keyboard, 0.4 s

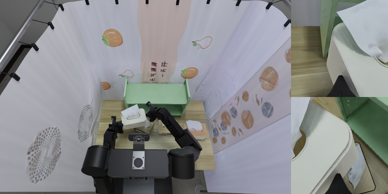R 6 1082 497, -62 73 27, 61 24 75, 0. L -187 1088 443, 29 53 80, 96 -22 -20, 0. Camera 1358, 0 85 52, 100 0 0

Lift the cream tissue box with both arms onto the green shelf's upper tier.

R> d68 r44 w8 e7 L> d63 r44 w29 e5
